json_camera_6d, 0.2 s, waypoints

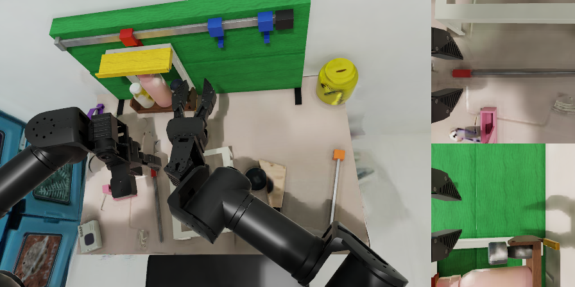R -48 -141 731, 9 -83 54, -98 4 21, 45. L -196 73 865, 20 29 93, -96 23 14, 45. Camera 829, -21 -32 -93
{"right": {"position": [-0.048, -0.141, 0.731], "rotation": [0.199, 0.549, 0.812, -0.976, 0.036, 0.215], "gripper": 0.045}, "left": {"position": [-0.196, 0.073, 0.865], "rotation": [0.173, 0.929, -0.328, -0.964, 0.228, 0.136], "gripper": 0.045}}

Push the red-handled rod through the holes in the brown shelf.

{"right": {"position": [-0.048, -0.142, 0.730], "rotation": [0.202, 0.545, 0.814, -0.975, 0.035, 0.218], "gripper": 0.044}, "left": {"position": [-0.193, 0.077, 0.879], "rotation": [0.177, 0.929, -0.326, -0.964, 0.231, 0.133], "gripper": 0.045}}
